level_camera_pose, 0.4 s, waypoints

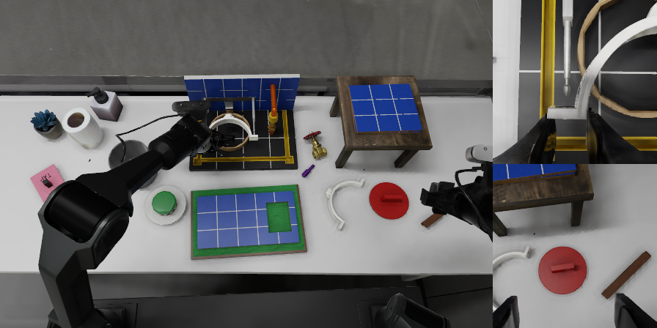R 359 568 208, 9 80 59, 99 0 -15, 57. L -108 775 415, -1 91 41, 100 0 3, 21. Camera 849, 0 91 42, 100 0 0
R590642302509580559599500485057 L473694354499591541600500503021

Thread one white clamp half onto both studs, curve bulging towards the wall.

L473693356499591541600500503000
